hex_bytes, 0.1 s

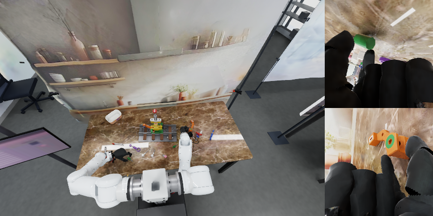R 249 1223 670, 66 70 26, 38 -1 -93, 34, tips 4 -119 209, 13 -166 194, -24 -127 100, -12 -128 91, 9 -120 81. L -338 1238 395, 64 66 -39, 52 1 85, 30, tips -26 124 203, -14 157 195, -28 125 101, -16 123 93, 2 118 87. Camera 1262, -2 79 62, 100 2 0

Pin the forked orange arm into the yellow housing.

7FF7FB8208008008009D880080080080080080080080080080080080080080080080B806821800800800AE4800800800800800800800800800800800800800800800
